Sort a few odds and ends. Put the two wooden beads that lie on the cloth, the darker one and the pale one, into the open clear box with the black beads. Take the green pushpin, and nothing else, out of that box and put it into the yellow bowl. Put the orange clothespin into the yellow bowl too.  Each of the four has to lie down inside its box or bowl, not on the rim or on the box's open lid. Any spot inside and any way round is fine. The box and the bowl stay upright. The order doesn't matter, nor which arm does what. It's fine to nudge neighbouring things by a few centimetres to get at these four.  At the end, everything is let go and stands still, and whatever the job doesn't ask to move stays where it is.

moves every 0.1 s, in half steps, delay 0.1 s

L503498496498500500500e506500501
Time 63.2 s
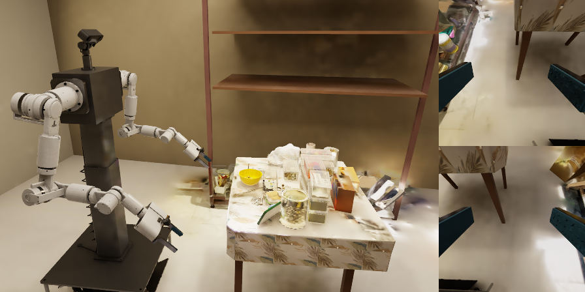C520 R461707519573568494490503401094e334652530 L486706723574567493489502401094e360651742 E500541

R497502494 L512498482491496507500e525498503
R497502494 L524492467483494512500e551496508
R500502496 L534482451478492517500e574490511
R500502496 L539470443474490521500e592482513
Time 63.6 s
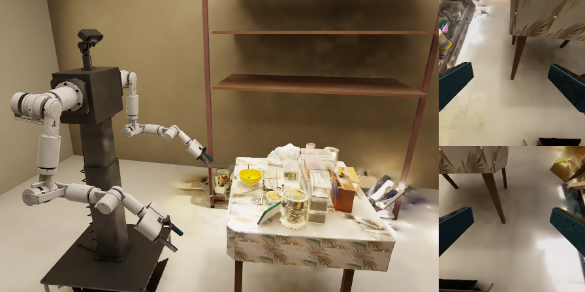C520 R461706519573568494490503401094e334652530 L490704718570570489492493401094e367650743 E500541

R498502496 L538458435473490525500e609472515
L531450438476490531500e617458520
L518438445480490535500e623444521
L503430461488490538500e621430522
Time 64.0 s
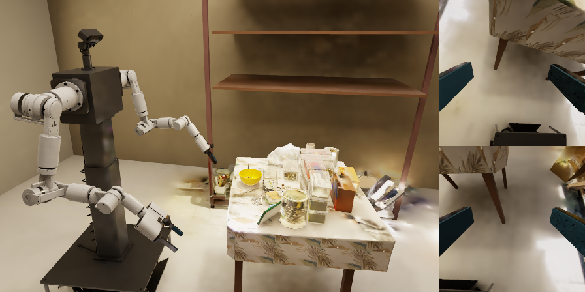C520 R461706519573568494490503401094e334652530 L497694705555581479503473404094e390643747 E500541

L490424481495490541500e618418522
L476418503503488538500e606410523
L466414522511486537500e593404523
L460414539514486535500e581402520
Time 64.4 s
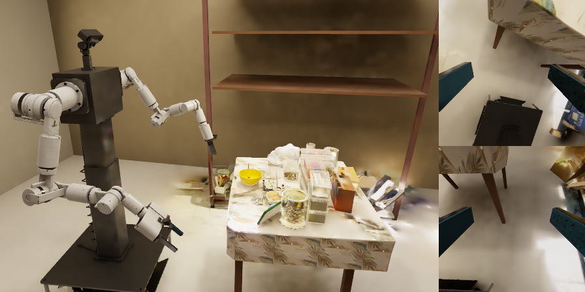C520 R461706519573568494490503401094e334652530 L492675703528595484523477405094e416623753 E500541

L458416551518484530500e563408521
L458422555519484524500e549416518
L464432551516488518500e536430516
L473448540514490514500e523448509
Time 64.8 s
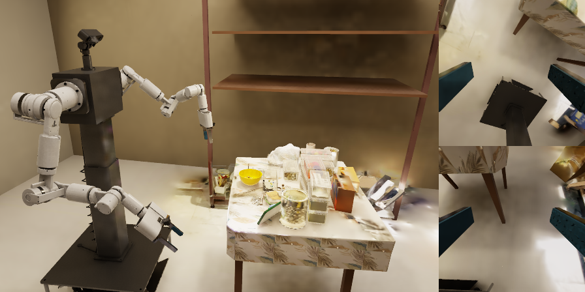C520 R461706519573568494490503401094e334652530 L484658714511599499536495407094e428606756 E500541

L483472524507492509500e513470505
L493492509e504490502
hold
L498502498
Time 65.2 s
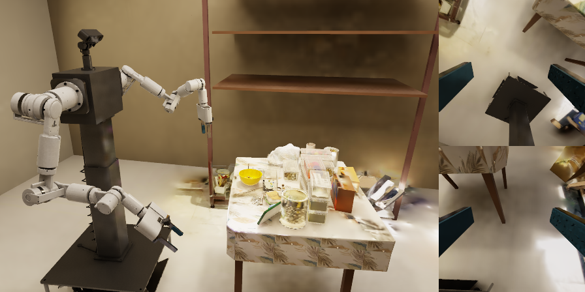C520 R461706519573568494490503401094e334652530 L482654718508600502539499408094e431600757 E500541

L498502498
L496504498
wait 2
B505501495
B510503490
B515504486
B517505484
B518505483
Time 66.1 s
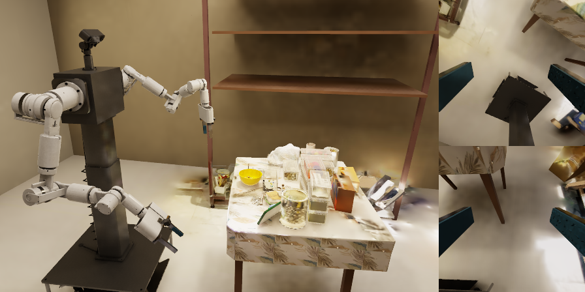C520 R461706517573568493488502401094e335652530 L486654716507600503537500407094e435600756 E500541

B518505483
B518505483
B518505483
B519505483
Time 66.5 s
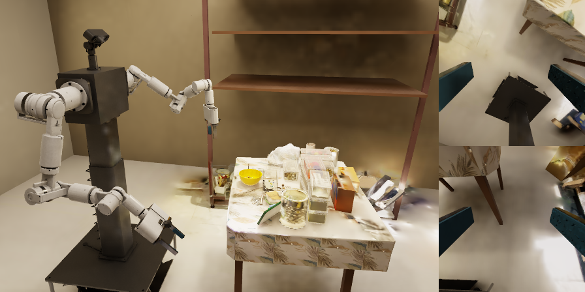C520 R462706514572568491485502401094e336652531 L493654712507600502535500406094e443600754 E500541

B519505483
B519505482
B518505482
B518505482
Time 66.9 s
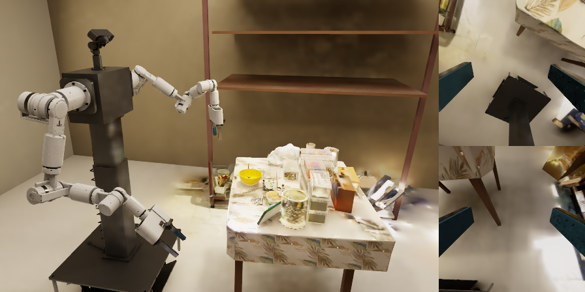C520 R464706511572568488482502402094e338652532 L500654708507600502532500405094e452600751 E500541

B518505483
B518505483
B518505483
B518505483
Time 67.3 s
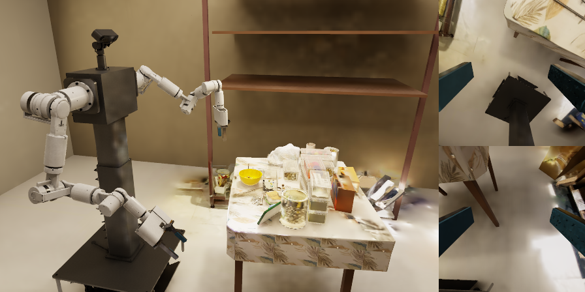C520 R465706507572568486478502402094e340652533 L508654702507600502528500404094e462600748 E500541

B518505483
B518505482
B518505483
B518505483
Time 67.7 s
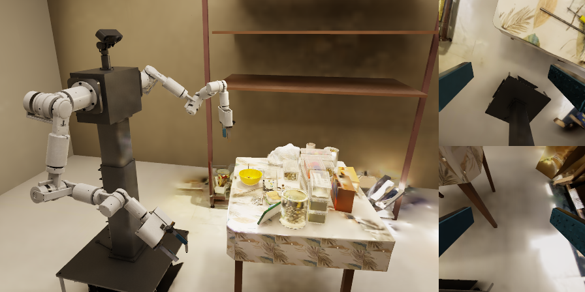C520 R465706504571568484475502403094e341652533 L515654698508600502525500403094e470600745 E500541

B518505482
B518505482
B518505482
B518505483
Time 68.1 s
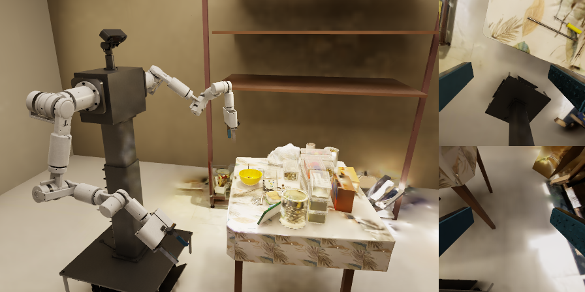C520 R466706500570568481472502404094e343652534 L523654692508600501522500402094e479600741 E500541

B518505483
B518505483
B519505483
B519505482
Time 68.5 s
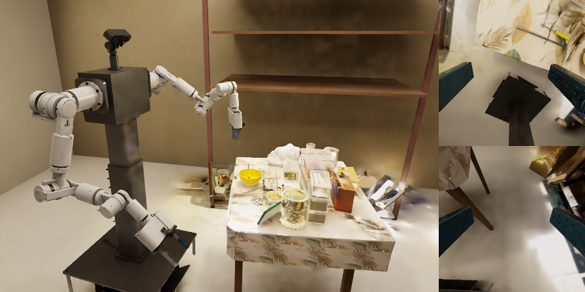C520 R467706498570568479469502405094e345652534 L529654688508600501519500402094e487600737 E500541

B519505482
B518505483
B518505483
B518505483
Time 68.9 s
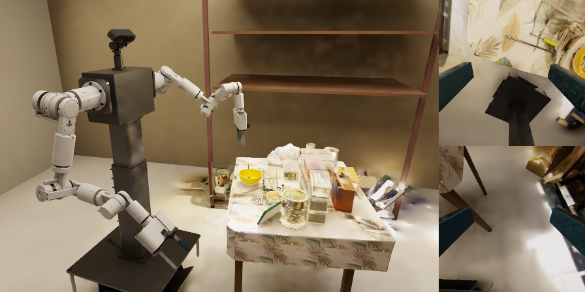C520 R467706494569568477466502406094e347652535 L536654681508600501516500401094e496600732 E500541

B518505483
B518505483
B518505482
B518505483
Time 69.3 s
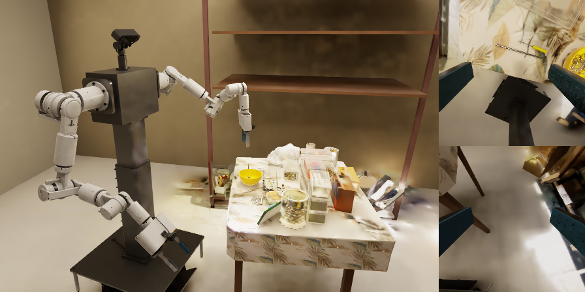C520 R468706490568568474463502407094e349652536 L543654676508600501512500401094e504600728 E500541

B518505483
B518505483
B518505483
B518505482
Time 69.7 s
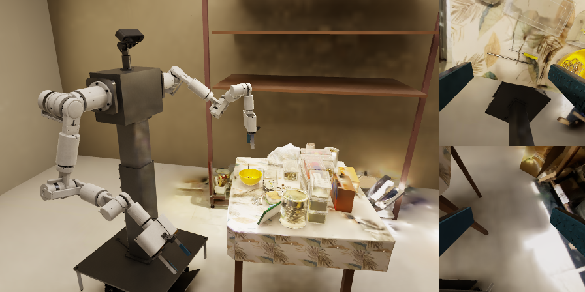C520 R468706487567568472460502408094e351652536 L549654670508600500509500400094e512600724 E500541

B518504482
B518504482
B519504483
B519504483
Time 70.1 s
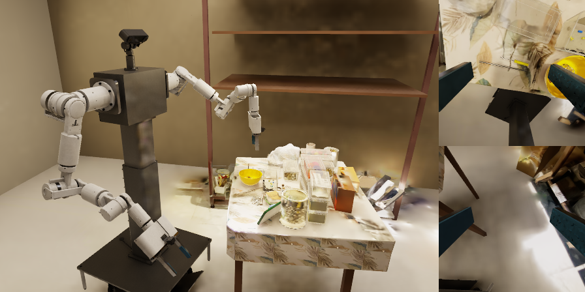C520 R468706484567568470457502410094e352652537 L554654665508600500506500400094e519600719 E500541

B519504483
B519504483
B518504483
B518504483
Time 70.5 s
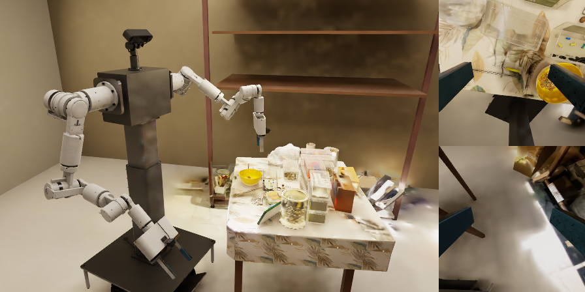C520 R469706480565568468454502411094e355652537 L561654658508600500503500400094e528600713 E500541

B518503483
B518503482
B519503482
B519504483
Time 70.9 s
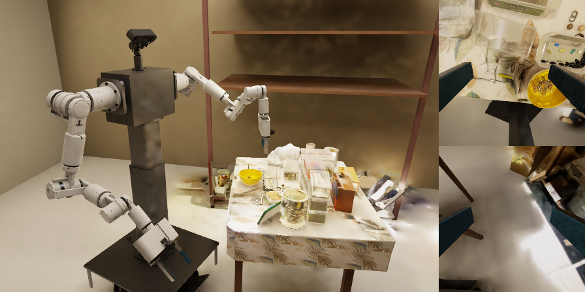C520 R468706477564568466451502413094e356652537 L567654651508600500499500400094e535600708 E500541

B519504483
B519504483
B519504483
B518504483
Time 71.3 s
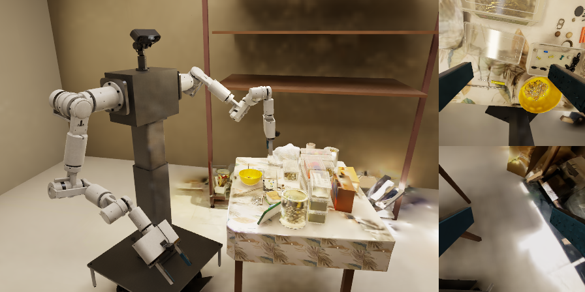C520 R469706473563568464448502414094e358652537 L572654644508600499496500400094e543600702 E500541

B518504483
B518504482
B519504482
B519504482
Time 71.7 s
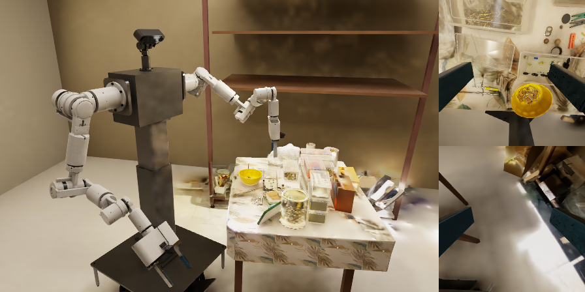C520 R468706471562568462446502416094e360652537 L577654639508600499493500400094e549600697 E500541

B519504483
B519504483
B518504483
B518504483
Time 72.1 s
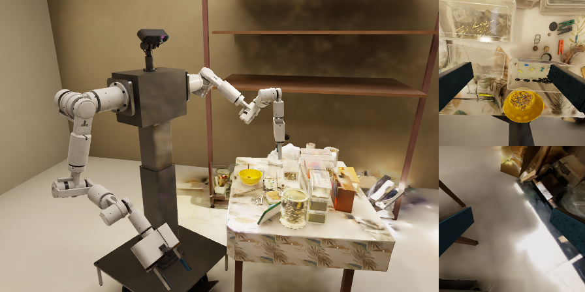C520 R468706467561568460443502418094e362652538 L583654630508600499490500401094e557600690 E500541

B518504483
B518504483
B519504483
B519504483
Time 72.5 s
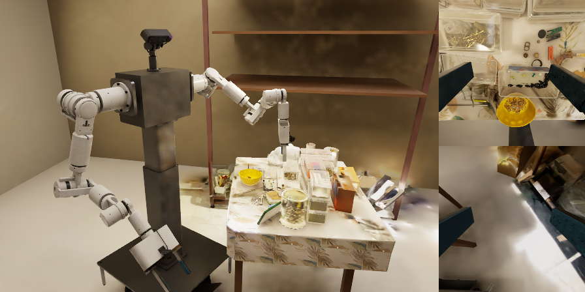C520 R467706463559568458440502420094e364652538 L587654623508600499487500401094e563600684 E500541

B514503487
B509502492
hold
hold
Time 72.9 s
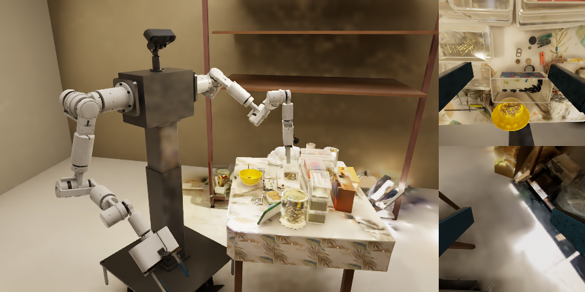C520 R467706461559568457439502421094e365652537 L590654619508600498485500401094e568600680 E500541

hold
hold
hold
L500500500500500500460
L500498500500502500460
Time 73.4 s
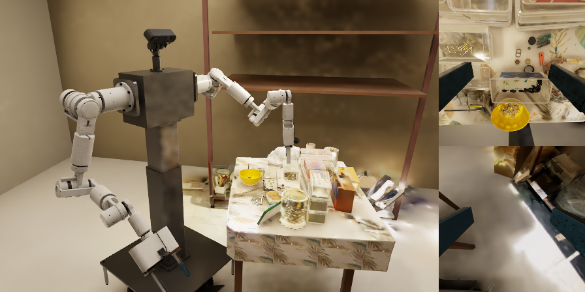C520 R467706461559568457438502421094e365652538 L591654619508600498484500401089e568600679 E500541

L500498500500502500460
L500500500500500500460
L500500500500500500466
L500500500500500500479
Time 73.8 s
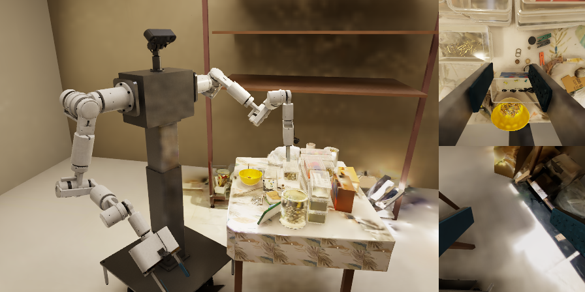C520 R467706461559568457438502421094e365652538 L590654619507600498484500401030e568600679 E500541

L500500500500500500492
hold
hold
hold
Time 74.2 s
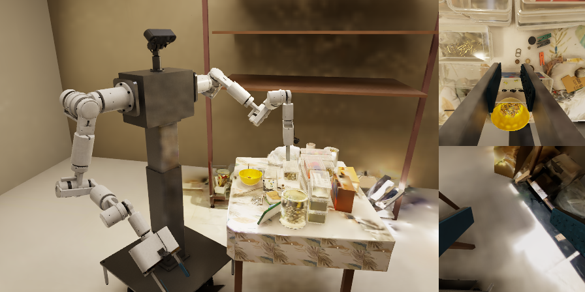C520 R467706461559568457438502421094e365652538 L590654619507600498484500401023e567603679 E500541

hold
L497538493500498503500e492516496
L485624479502496509500e472550491
L470684478502494512500e458574490
L470652491502496509500e463560496
L485566497e483524495
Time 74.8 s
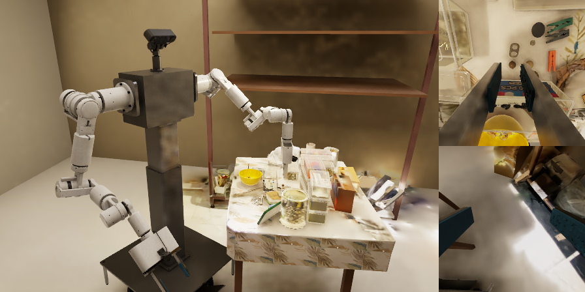C520 R467706461558568456438502421094e365652538 L587681615501600499487500401023e563610678 E500541

L497512500
hold
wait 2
L500504497
L500510497
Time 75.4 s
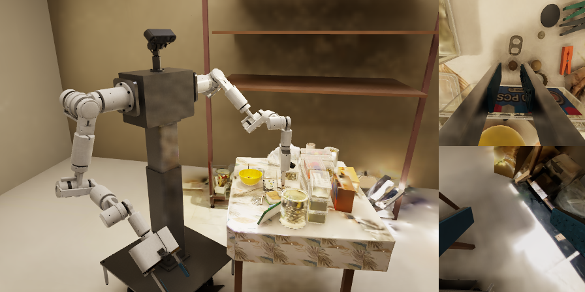C520 R467706461558568456438502421094e365652538 L585686615500600500487500401023e561613678 E500541

L502514499
L500516500
L500514500
L500510500
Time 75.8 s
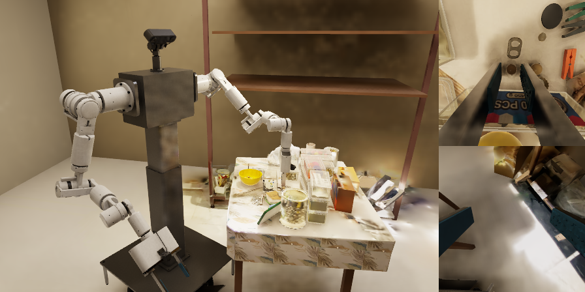C520 R467706461558568456438502421094e365652538 L586688615500600500488500401023e560614677 E500541

L500508500
L500506500
L500502500500500500484
L500500500500500500484
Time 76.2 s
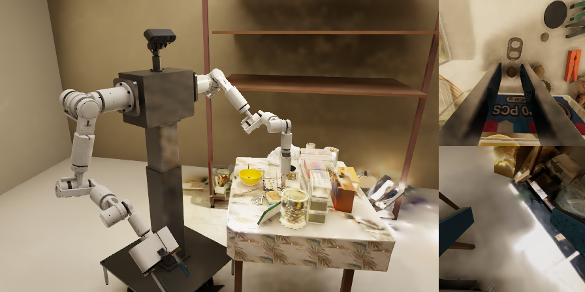C520 R467706461558568456438502421094e365652538 L586690614500600500488500401013e560614677 E500541

L500500500500500500494
L500500500500500500495
L500500500500500500495
L500500500500500500495
L500490500
L500480500
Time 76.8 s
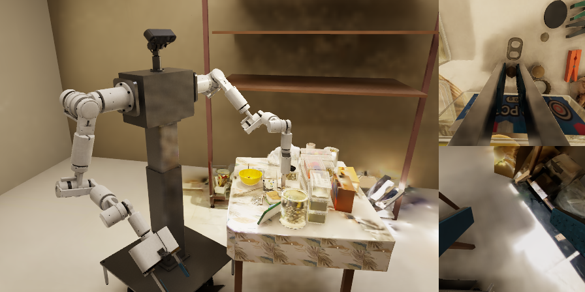C520 R467706461558568456438502421094e365652538 L586690615500600500487500401012e560614677 E500541

L500476500
L500474500
L500474500
L500474500
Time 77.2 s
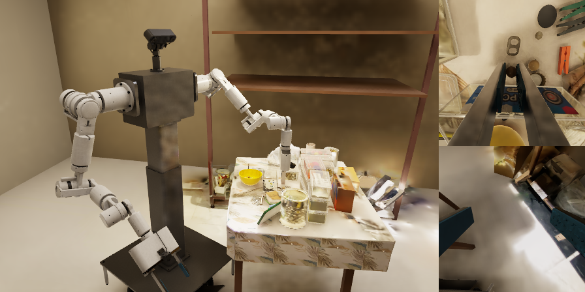C520 R467706461558568456438502421094e365652538 L585684614500600500487500401012e561612677 E500541

L500476500
L500476500
L500474500
L500474500
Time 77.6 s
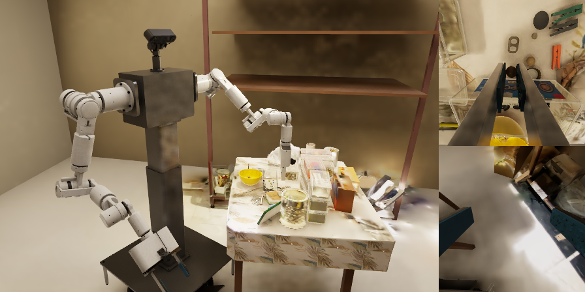C520 R467706461558568456438502421094e365652538 L585679614500600500487500401012e562611677 E500541

L497476500
L493476501
L488478502
L487480503
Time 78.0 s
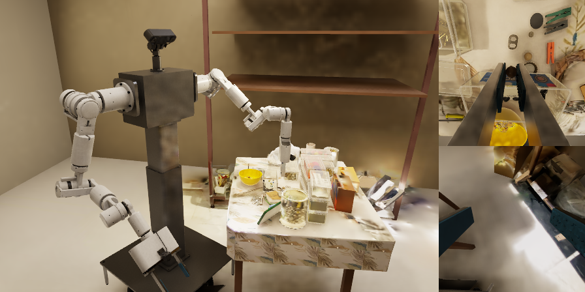C520 R467706461558568456438502421094e365652538 L584674615500600500487500401012e563609677 E500541

L483482504
L481484505
L483486504
L480486504
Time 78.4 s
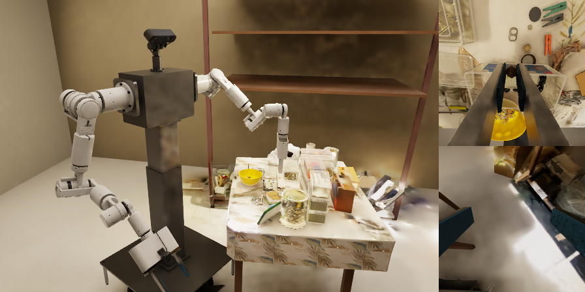C520 R467706461558568456438502421094e365652538 L580670615501600500487500401012e563609678 E500541

L478486505
L480486504
L480488504
L480488504
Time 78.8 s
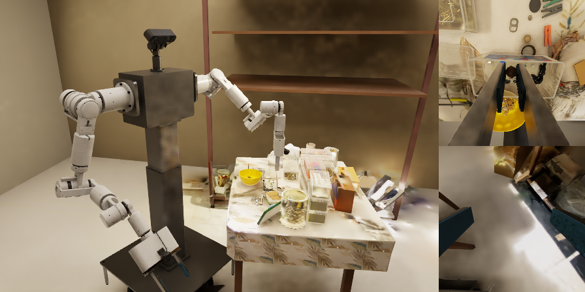C520 R467706461558568456438502421094e365652538 L576667616501600499487499401012e563610678 E500541

L478486505
L478486505
L490494503
hold
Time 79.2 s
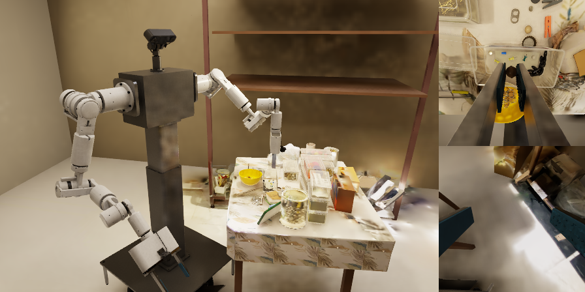C520 R467706461558568456438502421094e365652538 L572664617501600499487499401012e563611679 E500541

hold
hold
L492542499e489522509
L474624506e466560528
L468638511e461566534
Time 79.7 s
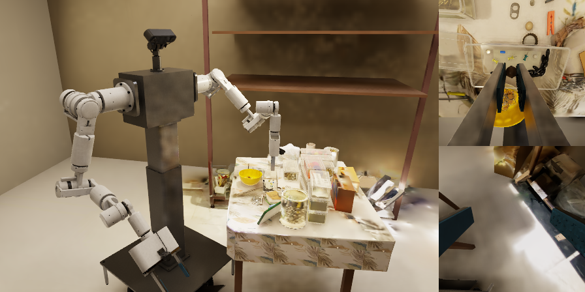C520 R467706461558568456438502421094e365652538 L569677617501600499487499401012e561615680 E500541

L480570511e478532518
L495514504
hold
hold
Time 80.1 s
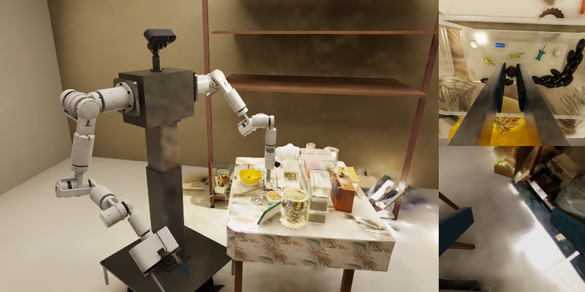C520 R467706461558568456438502421094e365652538 L567686618500600500487500401012e557621683 E500541

hold
L504498499500500500514
L506496498500500500512
L503494500500500500505
L500492500
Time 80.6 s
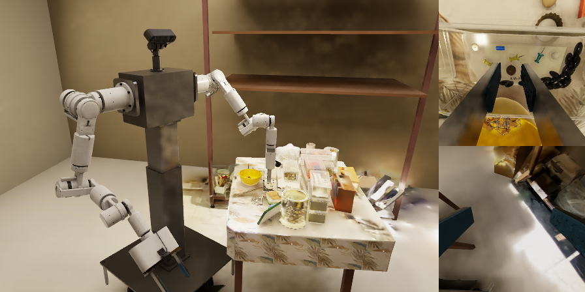C520 R467706461558568456438502421094e365652538 L567685618500600500487500401024e557621683 E500541

L500484500500500500488
L500476500500500500488
L500484500500500500495
hold
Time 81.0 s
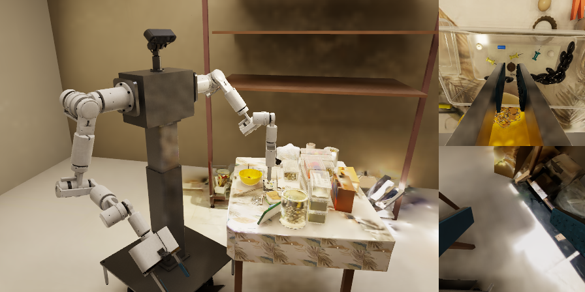C520 R467706461558568456438502421094e365652538 L568682618500600500487500401013e558619683 E500541

hold
hold
L501502494500504500500e500498497
L500504484500520500500e503492487
L503504475500538500500e506486479
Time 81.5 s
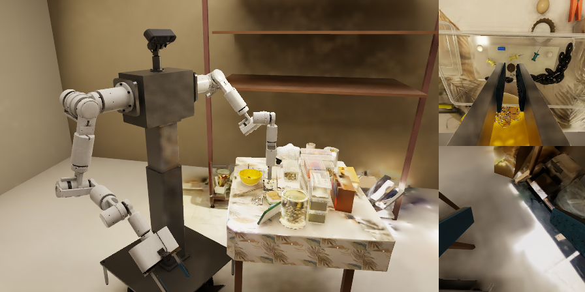C520 R467706461558568456438502421094e365652538 L568682618501600500483500401012e558619682 E500541

L505504468500546500500e507482474
L506504467500546500500e506480472
L507504471500538500500e505484478
L505502481500524500500e504488486
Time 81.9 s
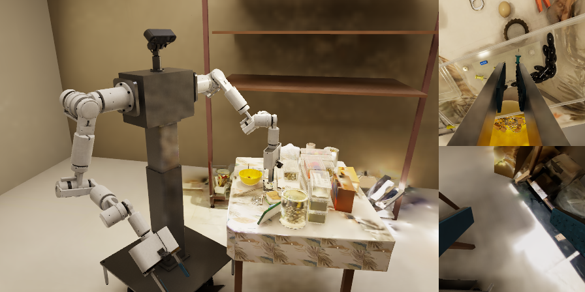C520 R467706461558568456438502421094e365652538 L569683611501600500449501414012e560615677 E500541

L501500492500508500500e502496496
L500500500
hold
hold
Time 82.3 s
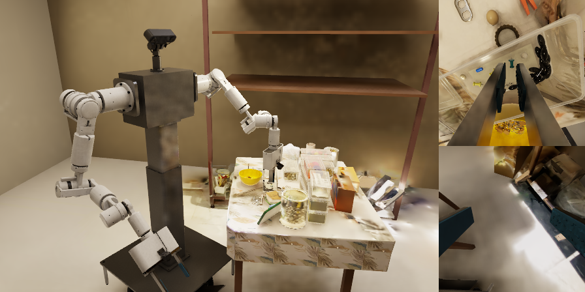C520 R467706461558568456438502421094e365652538 L569683609501600500445500416012e560614675 E500541

hold
L497512500
L494524499
L496518501
L497512500
L500514500e486518499
